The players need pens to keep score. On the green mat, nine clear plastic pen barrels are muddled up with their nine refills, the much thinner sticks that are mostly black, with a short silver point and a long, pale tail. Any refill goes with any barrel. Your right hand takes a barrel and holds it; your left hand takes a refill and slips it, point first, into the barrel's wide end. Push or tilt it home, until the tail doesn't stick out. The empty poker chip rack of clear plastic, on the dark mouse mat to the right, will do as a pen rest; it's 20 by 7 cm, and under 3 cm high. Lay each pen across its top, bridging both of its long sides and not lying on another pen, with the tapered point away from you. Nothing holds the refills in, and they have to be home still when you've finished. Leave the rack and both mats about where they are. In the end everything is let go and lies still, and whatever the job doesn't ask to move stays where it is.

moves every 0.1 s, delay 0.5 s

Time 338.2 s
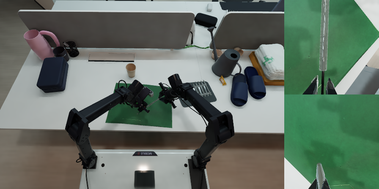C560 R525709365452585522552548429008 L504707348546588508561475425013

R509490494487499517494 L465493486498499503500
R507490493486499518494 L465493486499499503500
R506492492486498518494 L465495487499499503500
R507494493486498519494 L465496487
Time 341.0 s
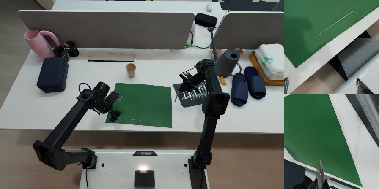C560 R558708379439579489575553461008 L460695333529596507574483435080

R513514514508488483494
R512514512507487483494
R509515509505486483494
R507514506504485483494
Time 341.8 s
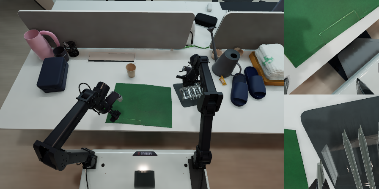C560 R568716391480598499598520494008 L460695333529596507574483435080

R503510500496489493494
R503511500493492495494
R503511497491496496494
R504511496492498497494
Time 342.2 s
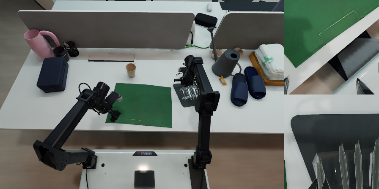C560 R569720393494600501599505510008 L460695333529596507574483436080

R504509496494499497494
R504507496496499498494
R504506496497499498494
R503505497498499498494
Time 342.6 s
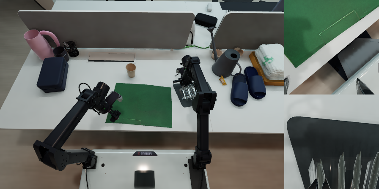C560 R569722394500600498598500521008 L460695333529596507574483436080

R503505497
R503504497
R503503499
R502501500
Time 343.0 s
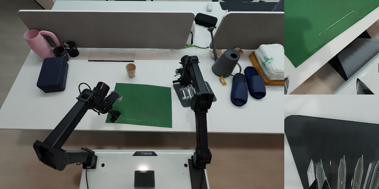C560 R569723394501600494598500522008 L460695333529596507574483436080

hold
hold
hold
hold
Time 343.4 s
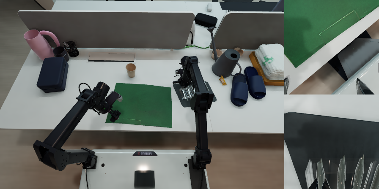C560 R570724393502600492598500522008 L460695333529596507574483436080

hold
R500500500500500500514
R500500500500500500506
hold
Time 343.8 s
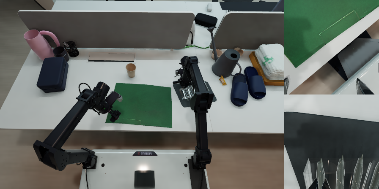C560 R570724393503600492597499523008 L460695333529596507574483436080

hold
hold
hold
hold
R500494496
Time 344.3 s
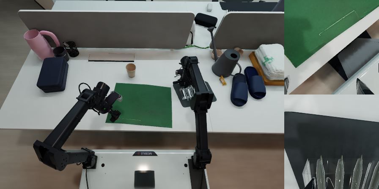C560 R570725393504600492597498523014 L460695333529596507574483436080

R501488493502500501500
R502478489
R502470489503500501500
R506464489504500501500
R511460488505500502500
R517458487506500503505
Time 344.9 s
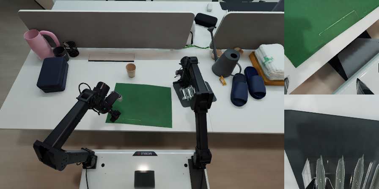C560 R571725392504599491597498523013 L460695333529596507574483436080

R521460486507500503505
R520466485506499503524
R518469487507499503521
R514476489507499503533
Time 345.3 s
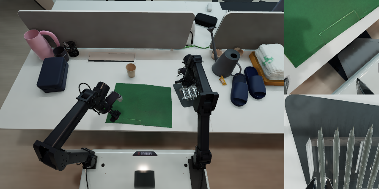C560 R572714388503600495597498523013 L460695333529596507574483436080

R511481492507499503522
R508486495507499503533
R506488497508499503523
R503492499506499502512
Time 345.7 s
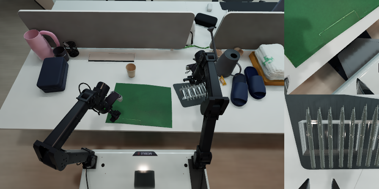C560 R581700384500600504598500522032 L460695333529596507574483436080

R500495501503500501500
R498498502
R498499501
R498500500
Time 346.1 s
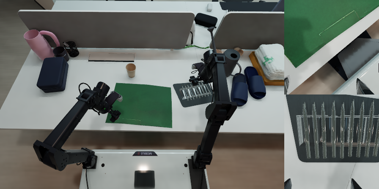C560 R585694381497599510597501522068 L460695333529596507574483436080

R498500500
R498500500
hold
hold
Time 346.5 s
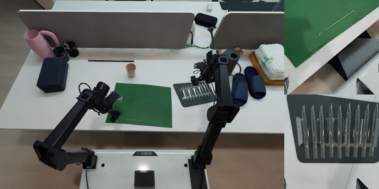C560 R586692380496599515597501522080 L460695333529596507574483436080

hold
hold
hold
hold
hold
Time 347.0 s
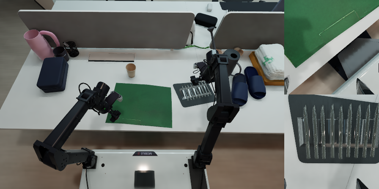C560 R586692380495599515597501523080 L460695333529596507574483436080

hold
hold
hold
hold
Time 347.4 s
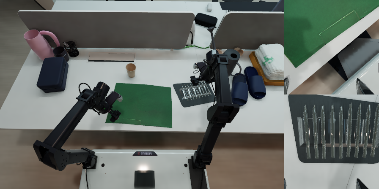C560 R586692380495599515597501523080 L460695333529596507574483436080

hold
hold
hold
hold
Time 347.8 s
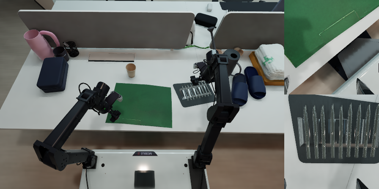C560 R586692380495599515597501523080 L460695333529596507574483436080

done
